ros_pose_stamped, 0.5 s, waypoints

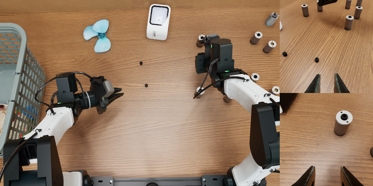R 465 -189 88, 71 10 -70, 14 -99 0, 28. L 311 124 126, 34 -87 -37, -93 -37 2, 13. Camera 33 29 902, 33 3 -94, -1 -100 -4
right_pose: {position: {x: 0.4645, y: -0.1895, z: 0.0883}, orientation: {x: -0.920, y: -0.066, z: -0.386, w: 0.028}}
right_gripper: {position: 0.0280}
left_pose: {position: {x: 0.3111, y: 0.1237, z: 0.1259}, orientation: {x: 0.686, y: -0.461, z: 0.462, w: 0.322}}
left_gripper: {position: 0.0131}

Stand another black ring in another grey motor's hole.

right_pose: {position: {x: 0.3841, y: 0.0104, z: 0.0668}, orientation: {x: -0.873, y: -0.275, z: -0.384, w: 0.123}}
right_gripper: {position: 0.0279}
left_pose: {position: {x: 0.3110, y: 0.1238, z: 0.1256}, orientation: {x: 0.686, y: -0.461, z: 0.462, w: 0.322}}
left_gripper: {position: 0.0128}
